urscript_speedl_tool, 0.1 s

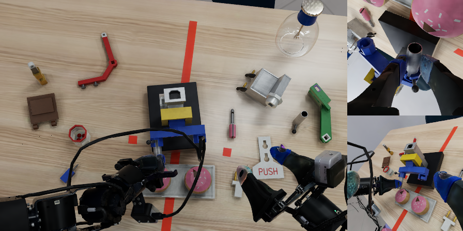R 139 652 146, -64 22 73, 70 55 45, 90. L -33 821 186, 43 70 57, -86 50 4, 17. Camera 895, 0 95 32, 100 0 0

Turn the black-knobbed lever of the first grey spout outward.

speedl(in_tool([0.000, 0.000, 0.000, 0.00, 0.00, 0.00]), a=5) # right
rq_move(1) # right
speedl(in_tool([-0.001, 0.016, -0.003, 0.60, 0.14, -0.13]), a=5) # left
rq_move(253) # left
